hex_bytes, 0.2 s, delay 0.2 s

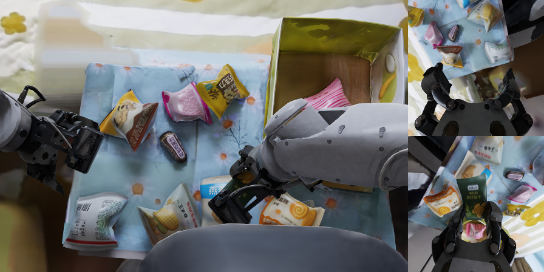R 86 885 62, -22 96 -16, -64 -2 76, 46. L -226 862 100, 46 87 -19, -38 0 -93, 120. Camera 1054, 0 99 16, 100 0 0

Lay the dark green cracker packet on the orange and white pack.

79E69A7DE7FA7FF7CCA8080080080080080080000B
